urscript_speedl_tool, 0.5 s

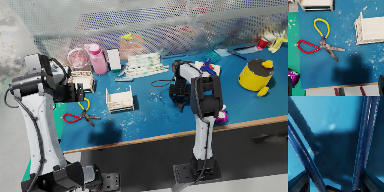R 174 819 538, 2 100 -6, 100 -2 -5, 60. L -304 542 377, -3 87 48, 100 -1 9, 98. Camera 847, -2 83 56, 100 2 0

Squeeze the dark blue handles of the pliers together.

speedl(in_tool([0.002, 0.001, -0.001, 0.00, 0.00, 0.00]), a=5) # right
rq_move(207) # right
speedl(in_tool([0.000, 0.000, 0.000, 0.00, 0.00, 0.00]), a=5) # left
rq_move(0) # left
